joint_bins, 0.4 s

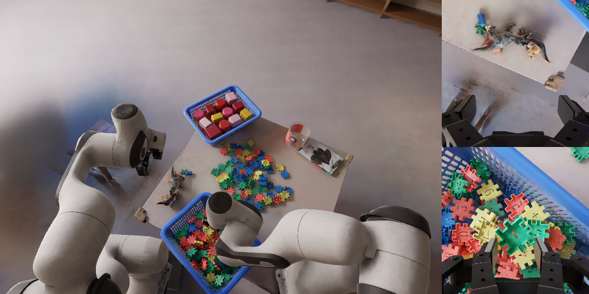R joints 53 -19 16 -162 6 144 25, 139 24 151, 2 0 -100, -11 -99 0, 39. L joints 0 -41 -1 -153 1 113 46, 333 306 309, 2 2 -100, -100 4 -2, 85. Camera -119 24 1217, 51 1 -86, 4 -100 1

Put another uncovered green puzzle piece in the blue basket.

127 149 136 127 123 151 129 0 128 128 128 128 128 128 128 255
